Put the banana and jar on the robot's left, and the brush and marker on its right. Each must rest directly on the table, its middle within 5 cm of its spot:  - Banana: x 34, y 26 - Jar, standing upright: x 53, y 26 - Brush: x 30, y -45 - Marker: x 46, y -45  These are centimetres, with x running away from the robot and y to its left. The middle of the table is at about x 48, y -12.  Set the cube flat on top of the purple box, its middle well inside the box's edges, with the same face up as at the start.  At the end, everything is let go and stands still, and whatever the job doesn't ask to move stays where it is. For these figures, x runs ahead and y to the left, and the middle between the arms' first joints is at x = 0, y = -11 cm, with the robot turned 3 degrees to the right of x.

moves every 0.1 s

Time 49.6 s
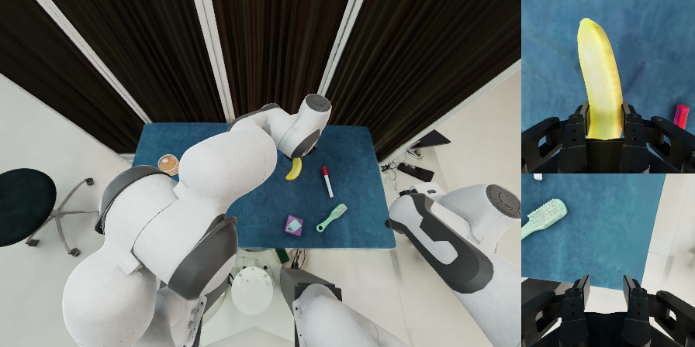C569 R607678275500600499599500516038e546548199 L527691341499600499598501521031e458575260

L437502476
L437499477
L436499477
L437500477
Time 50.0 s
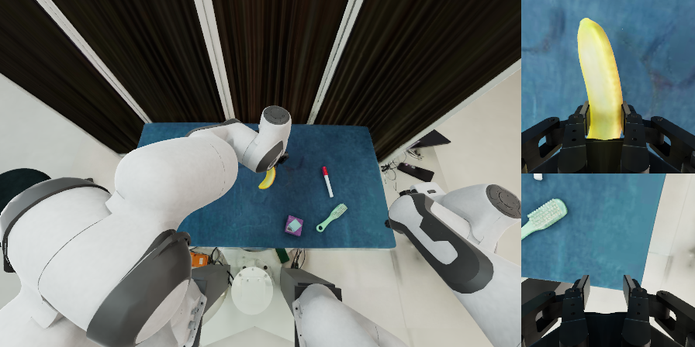C569 R607678275500600499599500516038e546548199 L499691331499600499598501521031e445562251

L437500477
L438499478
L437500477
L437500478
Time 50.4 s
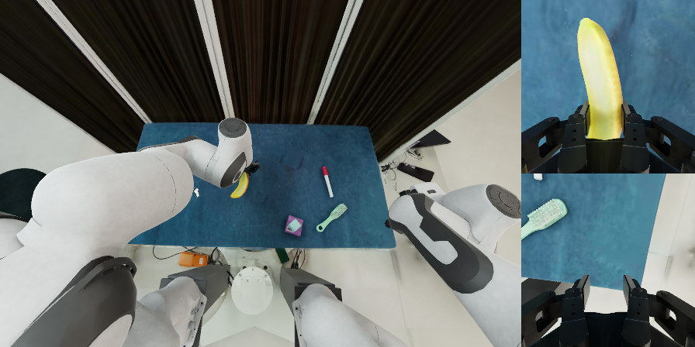C569 R607678275500600499599500516038e546548199 L472691322500600499598501521031e434554240

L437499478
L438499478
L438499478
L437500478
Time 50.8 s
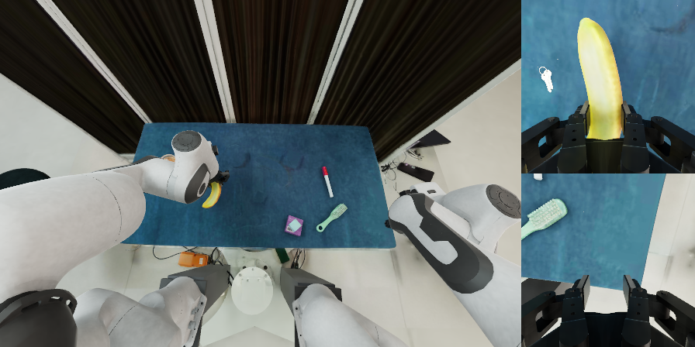C569 R607678275500600499599500516038e546548199 L445691312500600499598500521031e424550230

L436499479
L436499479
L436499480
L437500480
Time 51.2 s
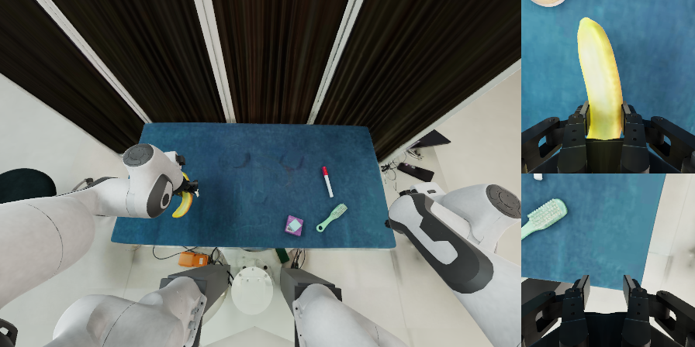C569 R607678275500600499599500516038e546548199 L418691303500600500598500521031e417548221

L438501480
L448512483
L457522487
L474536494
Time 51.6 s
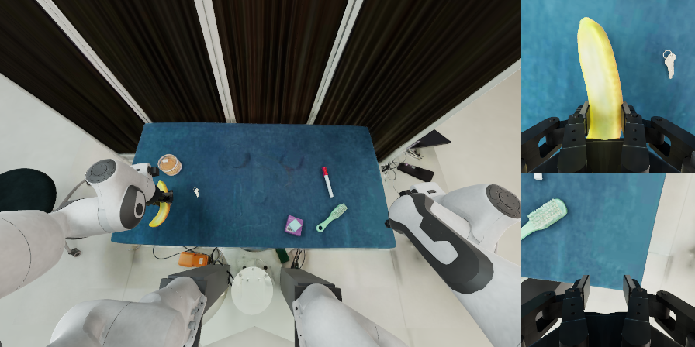C569 R607678275500600499599500516038e546548199 L398697296500600500598500521031e414549222

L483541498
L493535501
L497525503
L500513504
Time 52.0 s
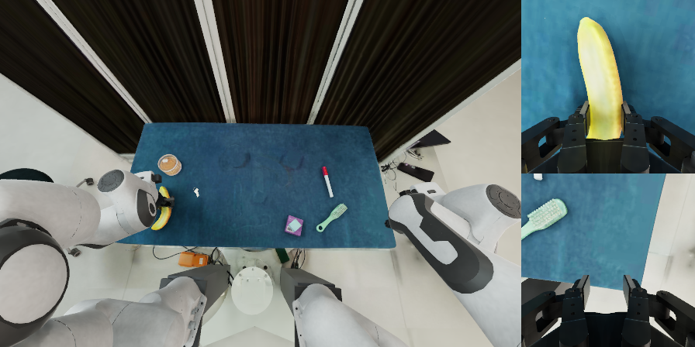C569 R607678275500600499599500516038e546548199 L395710295500600500598500521031e416553239

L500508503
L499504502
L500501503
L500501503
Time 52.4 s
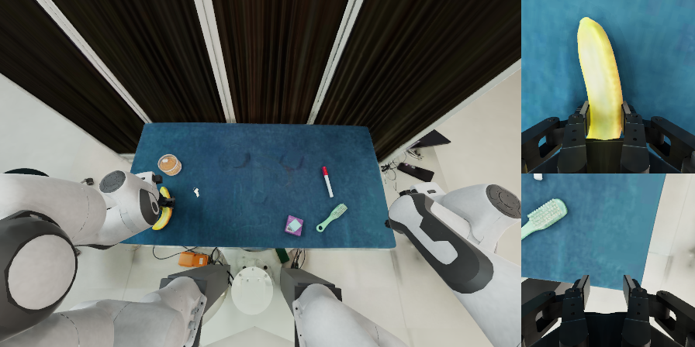C569 R607678275500600499599500516038e546548199 L395711295500600500598500521031e416554242

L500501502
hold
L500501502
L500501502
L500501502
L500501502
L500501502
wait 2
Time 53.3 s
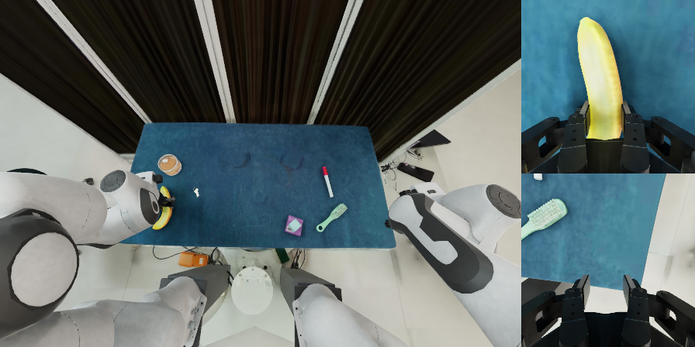C569 R607678275500600499599500516038e546548199 L395712295500600500598500520031e416554242

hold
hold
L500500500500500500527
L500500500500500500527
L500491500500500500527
